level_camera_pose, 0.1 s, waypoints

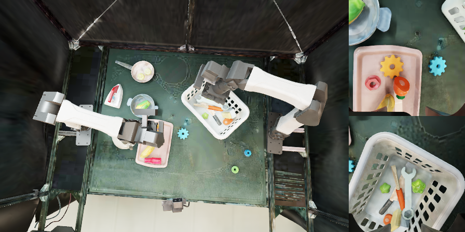R 195 874 272, -18 98 7, 35 0 93, 50. L -83 944 88, 33 92 21, 94 -31 -10, 64. Camera 1030, 0 98 21, 100 0 0
R549718318482598507535500593050 L479736272533592521594469490064

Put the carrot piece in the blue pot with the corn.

R549718318481598508536499593050 L483745276526594523596478484064
